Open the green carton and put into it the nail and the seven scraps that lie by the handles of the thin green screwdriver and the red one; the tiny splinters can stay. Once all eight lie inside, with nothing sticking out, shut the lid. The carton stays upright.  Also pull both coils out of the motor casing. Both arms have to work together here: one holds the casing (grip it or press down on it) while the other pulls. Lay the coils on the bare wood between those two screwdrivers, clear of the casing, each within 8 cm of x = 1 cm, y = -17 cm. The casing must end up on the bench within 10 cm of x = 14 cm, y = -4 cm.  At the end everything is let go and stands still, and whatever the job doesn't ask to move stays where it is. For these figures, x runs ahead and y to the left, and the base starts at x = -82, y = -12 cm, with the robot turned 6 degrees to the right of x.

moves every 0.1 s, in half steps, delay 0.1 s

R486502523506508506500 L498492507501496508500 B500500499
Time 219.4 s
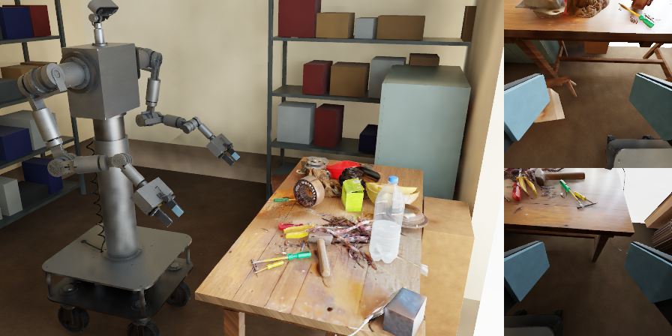C521 R433688614570567474469496405082e321650647 L479701811570567478470500405082e370653851 E500541

R477500547512516511500 L495486518501492516500
R466500578520524517500e519502540 L496472527502486525500
R452502599526532523500e527500550 L493466536504482532500
R451502604527534525500 L496456535502480533500
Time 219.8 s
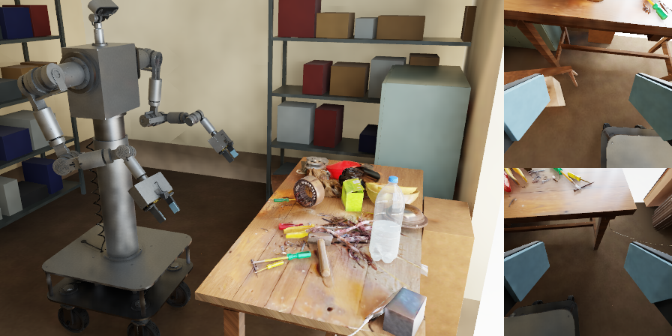C521 R425690625556578472454501411082e324650655 L477698815560579484478497402082e377652850 E500541

R454502607528534523500 L497456537501480535500
R452500608528532523500 L499454536501480535500
R452502608527532525500e535486545 L498454539503480535500
R453502609527534525500e534484535 L497456537502480533500
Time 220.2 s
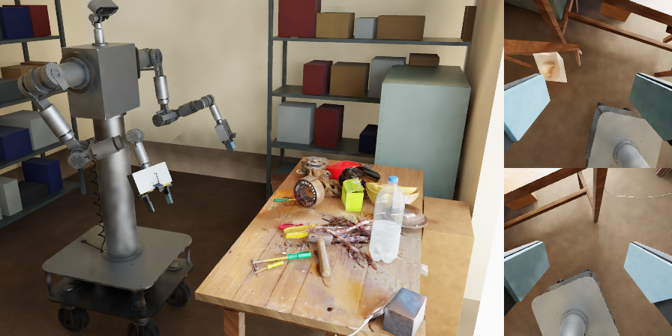C521 R413691648532592477430506428082e332649670 L475689823536593493495494400082e394648845 E500541

R451500604527534525500 L497456537503478535500
R454500605528532523500 L497458537503480535500
R452502606528532523500 L498458534501482531500
R463502581521524519500e512494498 L498468528503486522500
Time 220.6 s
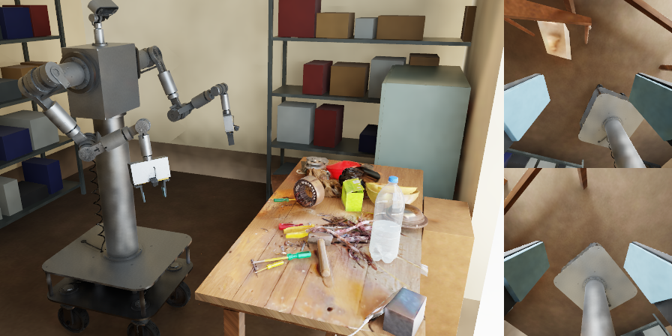C521 R401692670508599491412503452082e337645679 L473680830510599498511497401082e411639842 E500541

R477500552512516513500 L500478519503490516500
R491498524508508504500 L501490510501494508500
R501498508 L502498506
R501498504 L499502504
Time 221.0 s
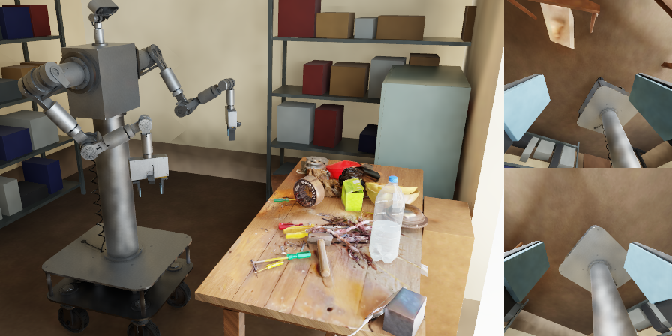C521 R396692680500600499408500462082e339644680 L473676833500600499517499401082e419634842 E500541

hold
R503498503 L499500504
L499500504
hold
hold
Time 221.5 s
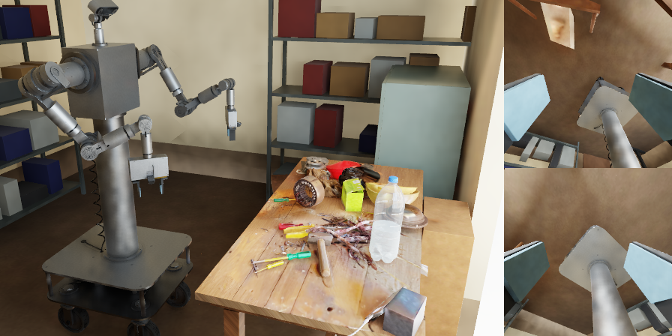C521 R396692680500600499408500461082e339644680 L473676833500600499517499401082e419634842 E500541

hold
B505499498
B510499496
B515498495
B518497495
B518497494
B518497494
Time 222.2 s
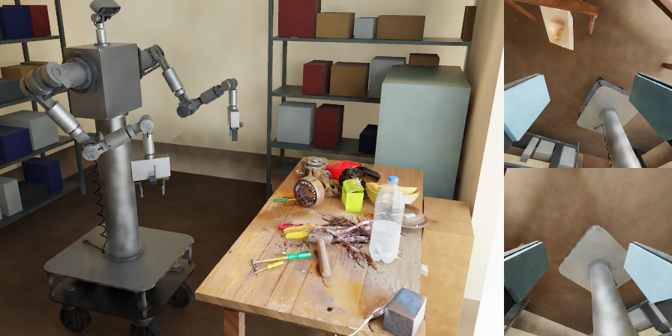C521 R399692678500600499407500462082e341644679 L477676831500600499516499401082e423634840 E500541

B518497494
B518497494
B519497494
B519497494
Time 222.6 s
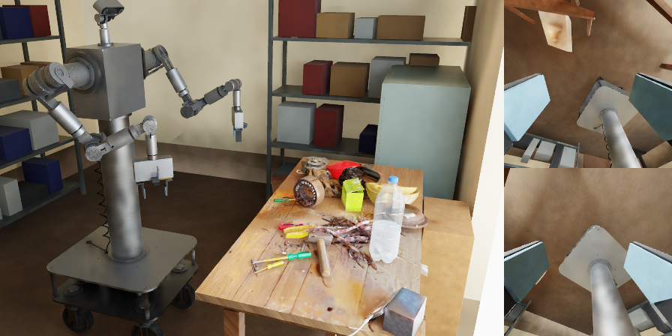C521 R403692675500600499407500463082e345644677 L483676827500600499515499401082e428634837 E500541

B519497494
B518497494
B518497494
B518497495
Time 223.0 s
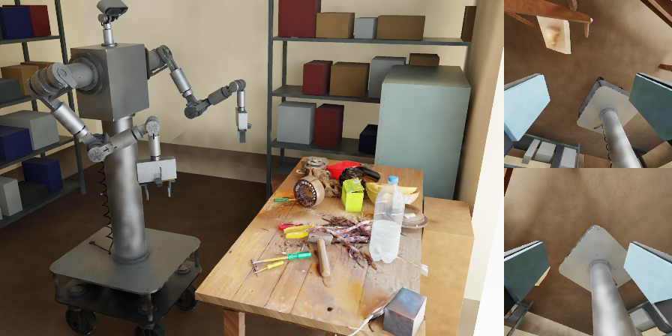C521 R406692672500600499407500464082e348644674 L488676823500600499514499401082e434634833 E500541

B518497495
B518497494
B518497494
B518497494
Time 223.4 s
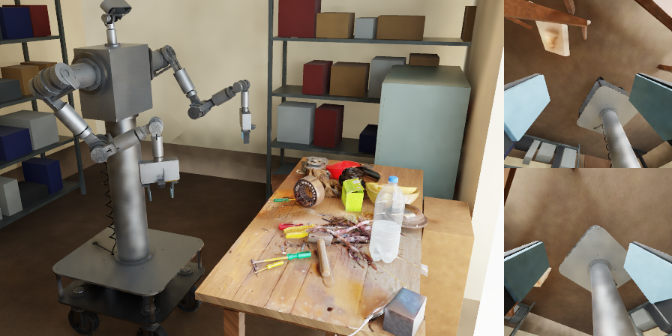C521 R410692669500600499406500465082e352644672 L493676819500600499513499401082e439634830 E500541

B518497494
B518497494
B519497494
B519497494
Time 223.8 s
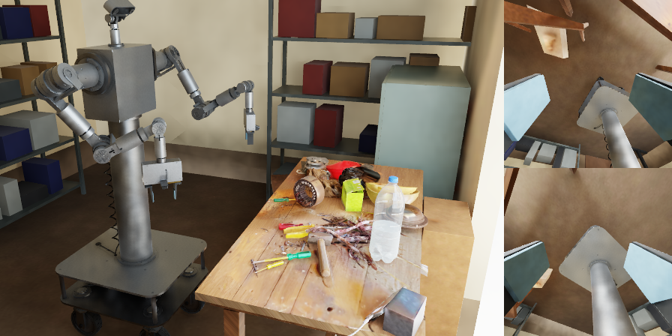C521 R413692666500600499406500467082e355644670 L498676815500600499511499401082e444634827 E500541

B519497494
B518497494
B518497494
B518497494
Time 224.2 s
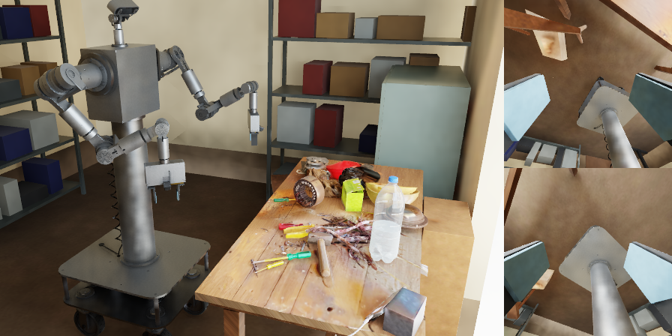C521 R416692663500600499405500468082e359644667 L504676811500600499510499401082e450634823 E500541

B518497494
B518497494
B518497495
B519497495
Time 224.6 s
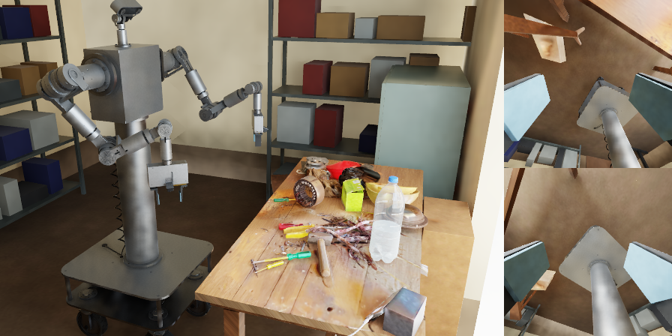C521 R420692660500600499405500469082e362644665 L509676807500600499509499400082e455634820 E500541

B519497494
B519497494
B518497494
B518497494
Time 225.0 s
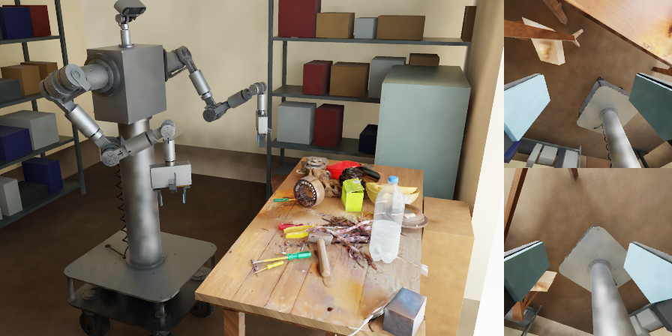C521 R423692657500600499405500470082e366644663 L514676803500600499508499400082e460634816 E500541

B518497494
B518497494
B518497494
B518497494
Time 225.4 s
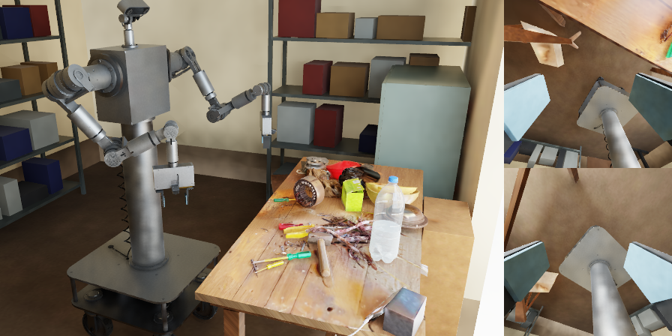C521 R426692654500600499404500471082e369644660 L519676799500600499507499400082e465634813 E500541

B518497494
B519497494
B519497494
B519497495
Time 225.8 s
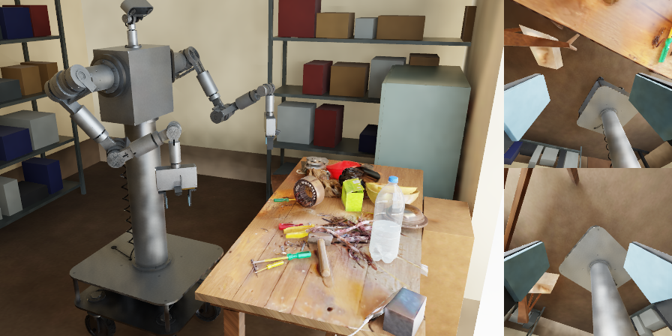C521 R430692651500600499404500472082e372644658 L524676794500600499505499400082e470634809 E500541

B519497494
B518497495
B518497494
B518497494
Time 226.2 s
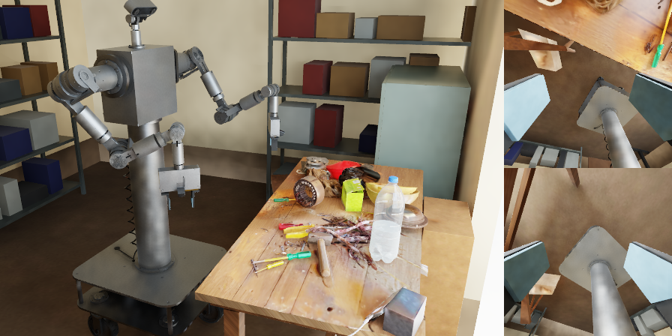C521 R433692648500600499404500473082e376644655 L529676790500600499504499400082e475634806 E500541

B518497494
B518497494
B518497494
B518497494
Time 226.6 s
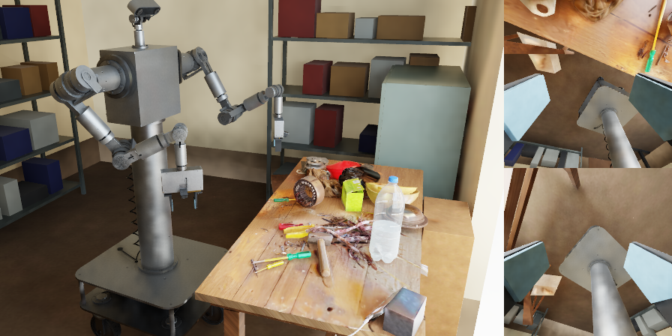C521 R436692644500600499403500475082e379644653 L533676786500600499503499400082e480634802 E500541

B519497494
B519497494
B519497494
B519497494
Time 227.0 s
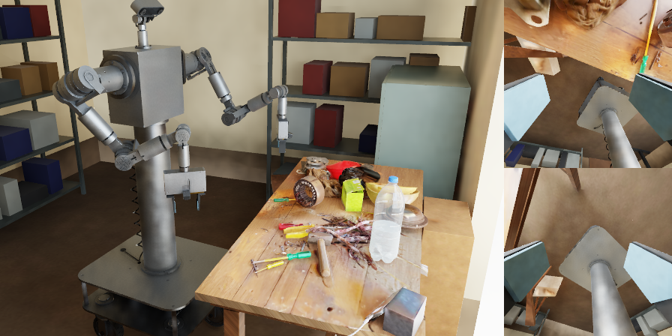C521 R439692641500600499403500476082e382644650 L538676781500600499502499400082e485634798 E500541

B518497495
B518497494
B518497494
B518497494
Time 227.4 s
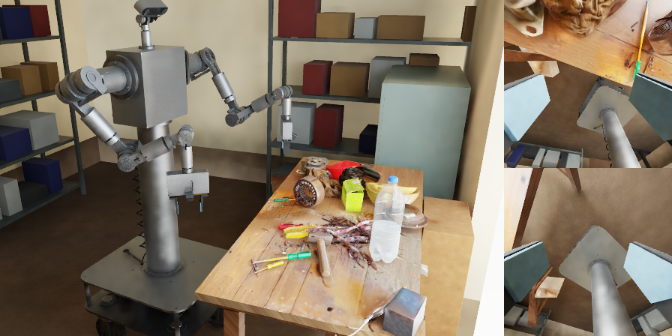C521 R442692638500600499403500477082e385644647 L543676777500600499501499400082e490634794 E500541

B518497494
B519497494
B519497494
B519497494
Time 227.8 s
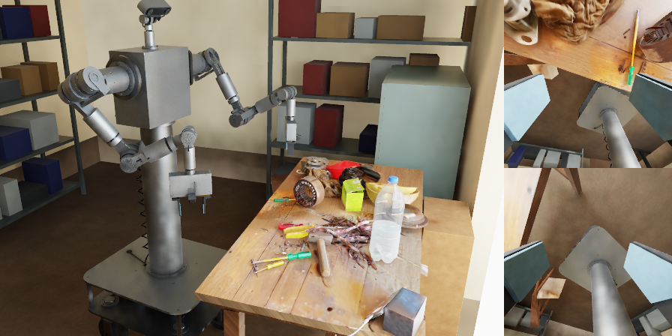C521 R445692634500600499402500478082e388644645 L548676772500600499500499400082e495634790 E500541

B519497495
B518497495
B518497494
B518497494
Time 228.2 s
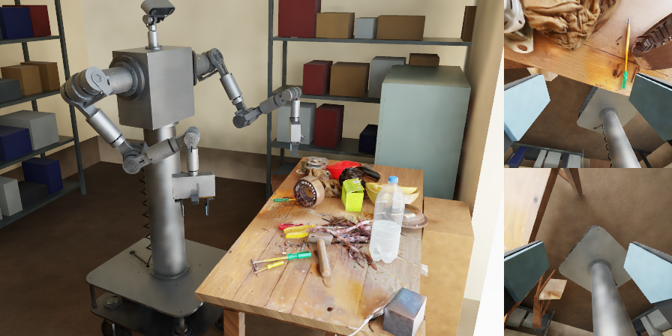C521 R448692631500600499402500479082e392644642 L552676768500600499499499400082e500634786 E500541

B518497494
B518497494
B519497494
B519497494
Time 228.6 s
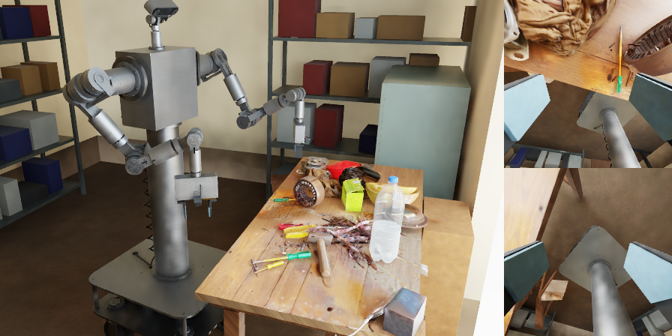C521 R451692628500600499402500480082e395644639 L557676763500600499497499400082e505634782 E500541

B519497494
B518497494
B518497494
B518497494
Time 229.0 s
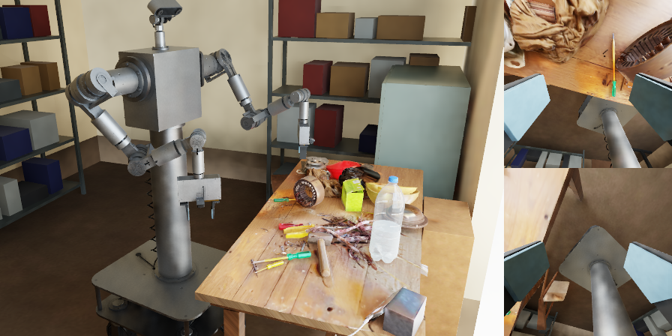C521 R454692624500600499402500481082e398644636 L561676758500600499496499400082e510634778 E500541

B518497495
B519497495
B519497494
B519497494
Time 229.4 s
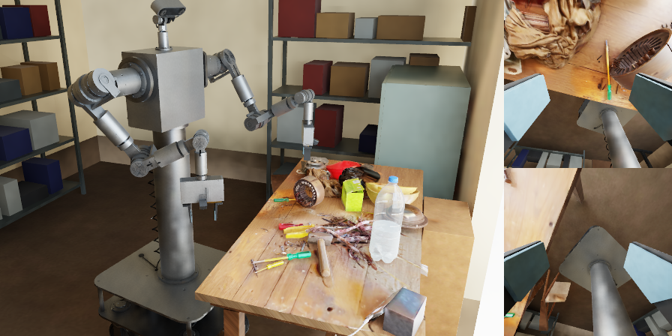C521 R457692621500600499402500483082e401644633 L566676753500600499495499400082e514634774 E500541

B518497494
B518497494
B518497494
B518497494
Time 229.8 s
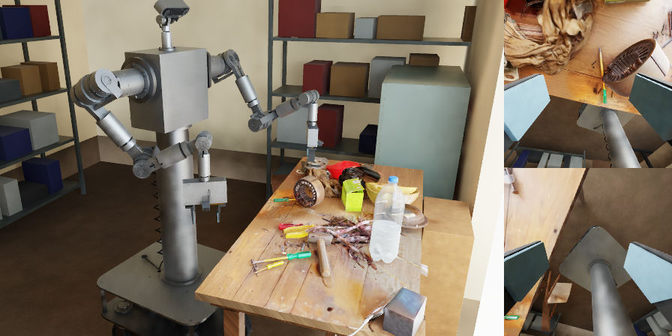C521 R460692617500600499401500484082e404644630 L570676749500600499494499400082e519634769 E500541

B519497494
B519497494
B519497494
B514498496
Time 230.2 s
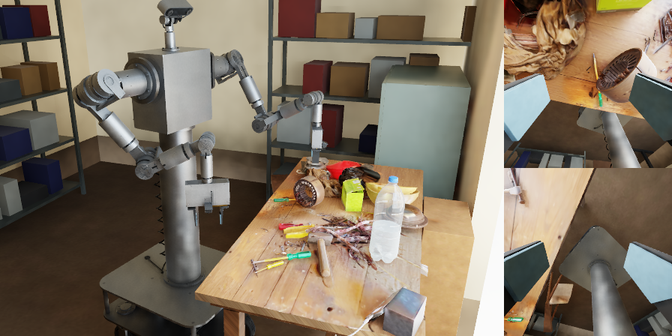C521 R463692613500600499401500485082e407644628 L575676744500600499493499400082e523634765 E500541

B509498498
hold
hold
hold
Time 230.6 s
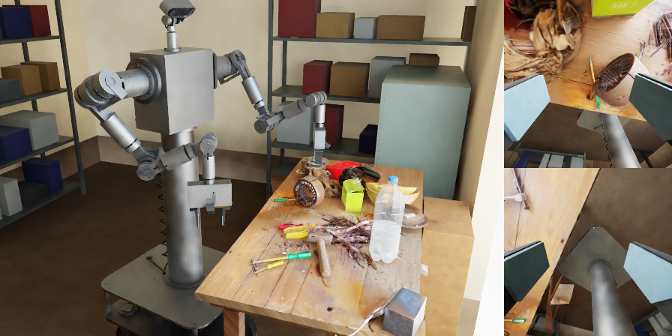C521 R464692611500600499401500485082e409644626 L577676741500600499492499400082e526634763 E500541

hold
B505499500
B510499500
B515499501
B518499501
B519499502
B519498502
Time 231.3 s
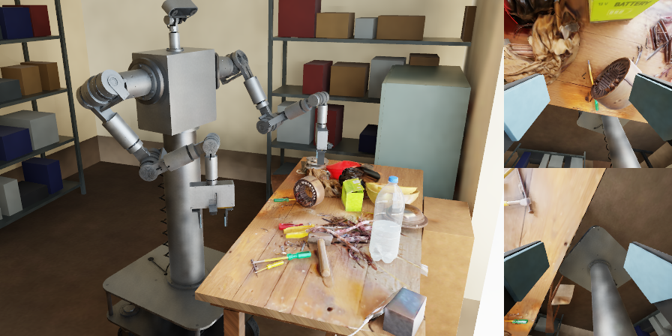C521 R467692609500600499401500485082e411644624 L580676739500600499492499400082e529634761 E500541

B519498502
B518498502
B518498502
B518498501
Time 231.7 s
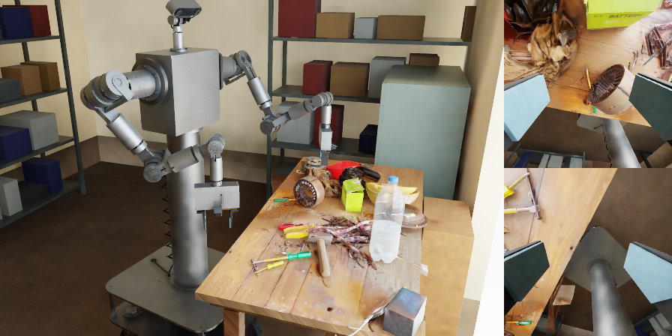C521 R472692607500600499401500485082e416644621 L584676737500600499492499400082e533634758 E500541

B519498501
B519498502
B519499502
B519499502
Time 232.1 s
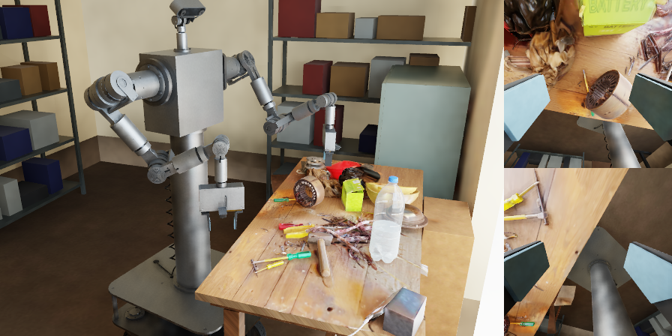C521 R476692604500600499401500485082e420644618 L587676734500600499493499400082e536634756 E500541

B518499502
B518498502
B518498502
B519498502
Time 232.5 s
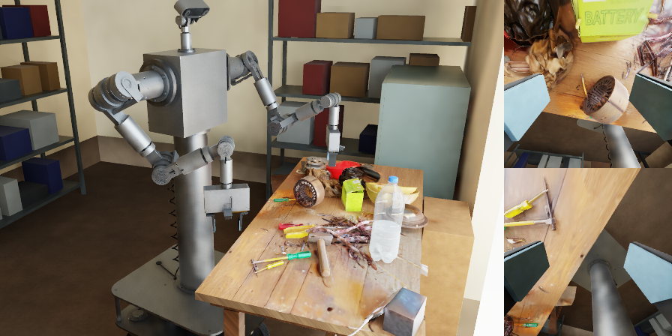C521 R480692601500600499401500484082e424644615 L591676732500600499493499400082e540634753 E500541

B519498502
B519498502
B519498502
B519498502
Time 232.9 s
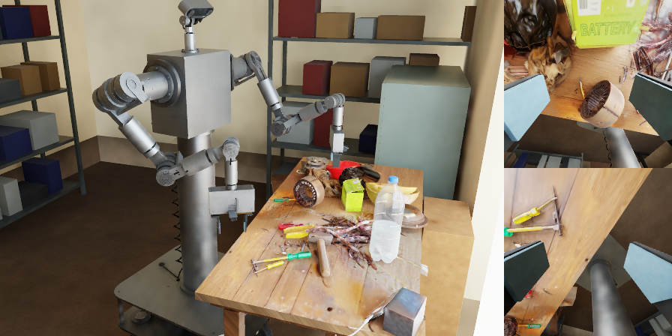C521 R485692599500600499401500484082e429644612 L595676730500600499494499400082e544634751 E500541

B519499502
B518499502
B518499502
B518498502
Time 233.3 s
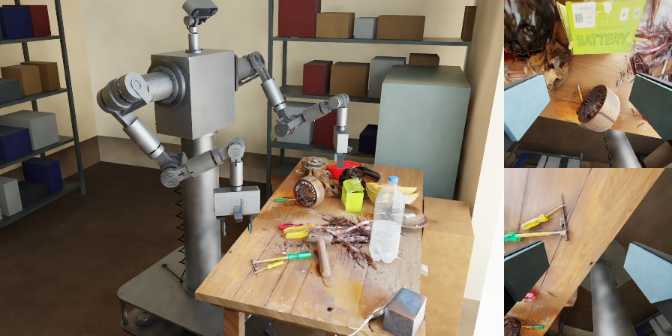C521 R489692596500600499401500484082e433644609 L599676728500600499494499400082e548634749 E500541

B519498502
B519498502
B519498502
B519498502
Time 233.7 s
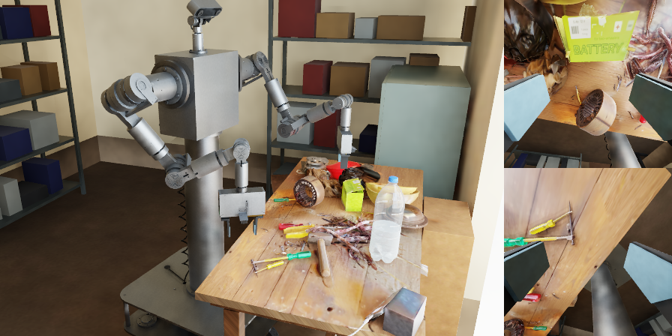C521 R493692593500600499401500483082e437644607 L603676726500600499494499400082e552634746 E500541

B518498502
B518498502
B518499502
B519499502
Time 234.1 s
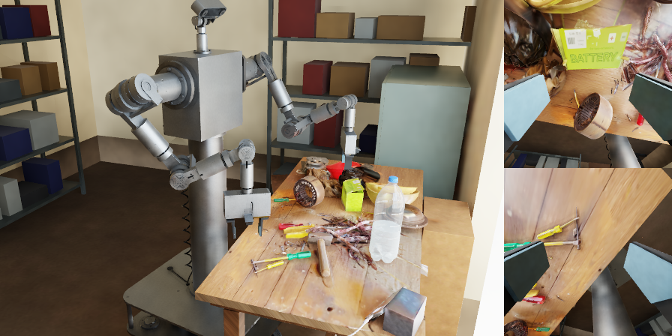C521 R498692591500600499401500483082e442644604 L607676723500600499495499400082e555634744 E500541

B519499502
B519498501
B519498502
B518498502
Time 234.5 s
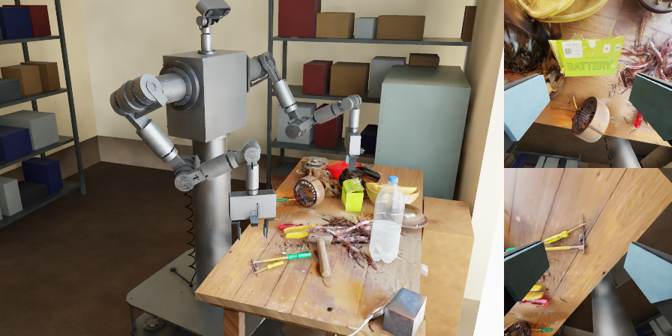C521 R502692588500600499402500483082e446644601 L611676721500600499495499400082e559634741 E500541

B513499501
B508499501
hold
hold
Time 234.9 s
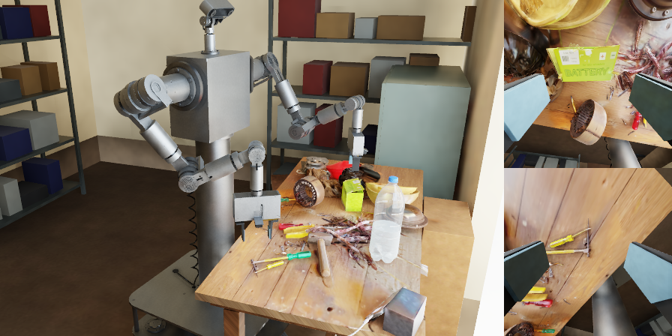C521 R505692586500600499402500482082e449644599 L614676719500600499495499400082e562634740 E500541

hold
hold
L516512507498500504481
L530524515498498508481
L544532523495496512462
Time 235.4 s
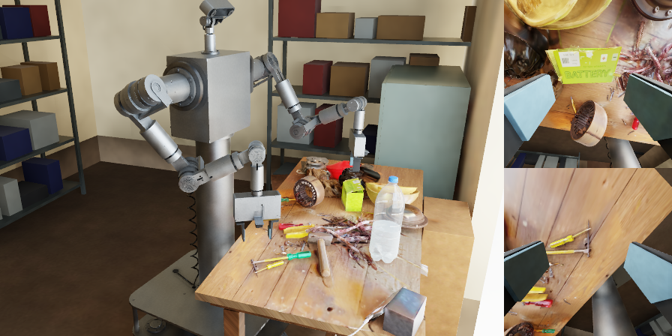C521 R505692586500600499402500482082e449644599 L616679721498600499496498400068e564632741 E500541

L556540528493496516467
L555540531495496515460
L549540529495496515463
L532536519497496511478
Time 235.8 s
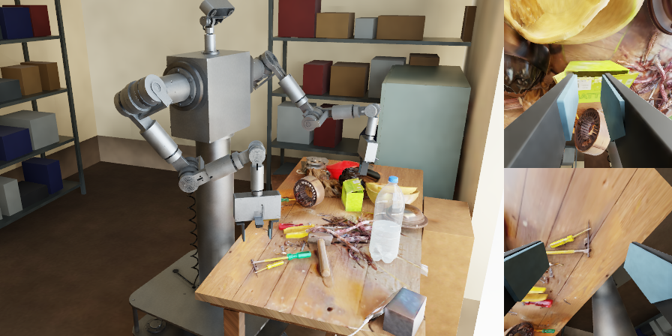C521 R506692586500600499402500482082e449644599 L627688726487599493499493400012e574622744 E500541

L515530510
L502534503
L497536502
L496534500
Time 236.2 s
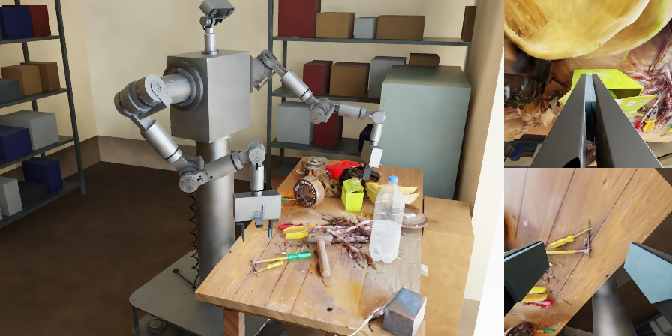C521 R506692586500600499402500482082e449644599 L630695729484599493501493400000e580614744 E500541

L496530500
L498516501
hold
hold
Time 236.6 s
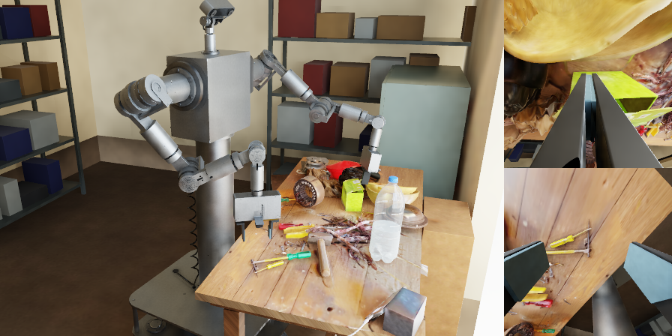C521 R506692586500600499402500482082e449644599 L630700729484598493501493400000e581613744 E500541

hold
hold
L490500499
L482500497
L482498497
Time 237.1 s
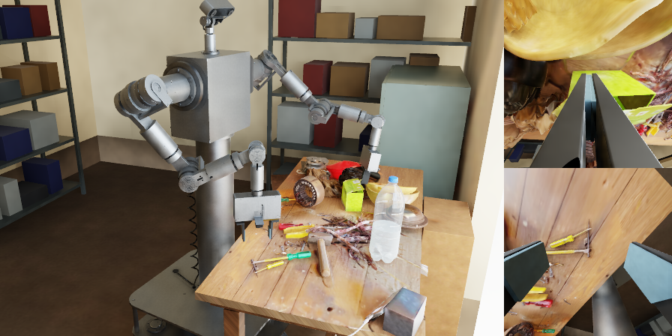C521 R506692586500600499402500482082e449644599 L629699729484598493500493400000e579615744 E500541

L483492498
L486484499
L488478500
L486472499
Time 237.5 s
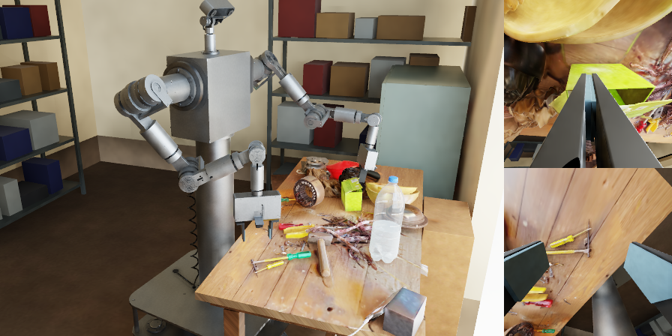C521 R506692586500600499402500482082e449644599 L625696728484598493500493400000e575622745 E500541

L481470499
L474470499
L468472500
L463478501
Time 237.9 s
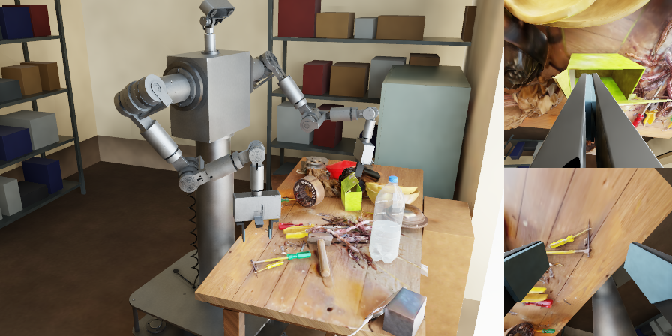C521 R506692586500600499402500482082e449644599 L620690728484598493500493400000e571627746 E500541

L461482500
L458488499
L456494500
L456504500
